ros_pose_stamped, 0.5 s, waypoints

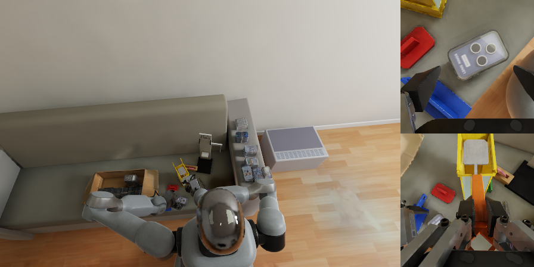R 400 120 218, 61 27 -75, 40 -92 0, 14. L 325 206 71, 30 -32 -90, -75 -67 -2, 94. Camera -102 50 1534, 56 -3 -83, -9 -100 -3
right_pose: {position: {x: 0.3999, y: 0.1195, z: 0.2175}, orientation: {x: -0.915, y: -0.189, z: -0.349, w: 0.074}}
right_gripper: {position: 0.0140}
left_pose: {position: {x: 0.3254, y: 0.2056, z: 0.0713}, orientation: {x: 0.888, y: -0.400, z: 0.209, w: 0.085}}
left_gripper: {position: 0.0936}

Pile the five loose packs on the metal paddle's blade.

right_pose: {position: {x: 0.3995, y: 0.1193, z: 0.2169}, orientation: {x: -0.915, y: -0.189, z: -0.349, w: 0.074}}
right_gripper: {position: 0.0000}
left_pose: {position: {x: 0.3208, y: 0.1938, z: 0.0682}, orientation: {x: 0.957, y: -0.190, z: 0.216, w: 0.039}}
left_gripper: {position: 0.0984}
